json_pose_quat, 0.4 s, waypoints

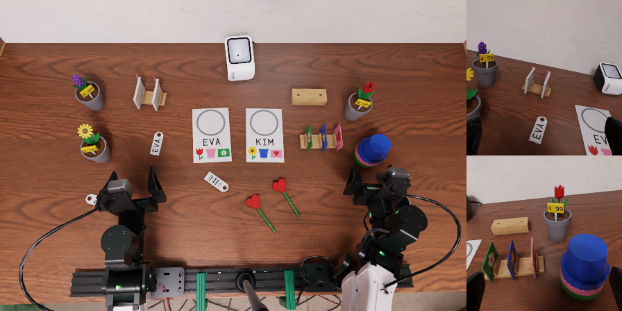R 258 -323 160, 97 -5 -24, -7 -100 -6, 92. L 244 260 192, 99 6 -10, 7 -98 17, 92. Camera 32 51 926, 33 -3 -94, -2 -100 3
{"right": {"position": [0.258, -0.323, 0.160], "rotation": [0.002, -0.786, 0.045, -0.617], "gripper": 0.092}, "left": {"position": [0.244, 0.260, 0.192], "rotation": [0.037, 0.738, 0.084, 0.669], "gripper": 0.092}}

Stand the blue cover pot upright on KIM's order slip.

{"right": {"position": [0.316, -0.403, 0.145], "rotation": [0.092, -0.828, -0.148, -0.533]}}
